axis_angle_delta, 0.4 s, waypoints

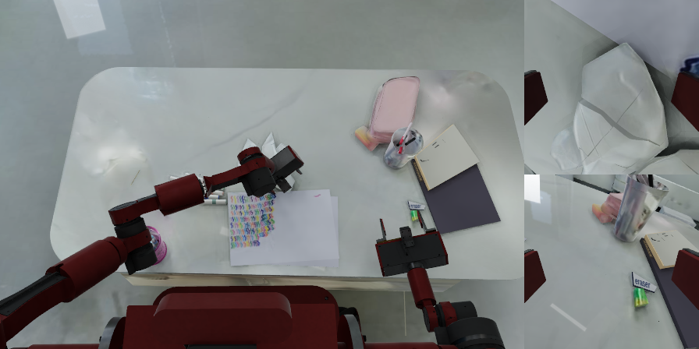R 394 -417 102, 93 2 -36, 12 -95 28, 92. L 545 -116 35, 20 -34 -92, -47 79 -39, 92. Camera -40 -41 1319, 43 -1 -90, -1 -100 0

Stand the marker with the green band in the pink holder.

right rotation: 0.00 -1.00 -0.01 0.1
left position: -0.7 2.2 4.5; rotation: -0.66 -0.42 -0.63 0.3; gripper: 5.2
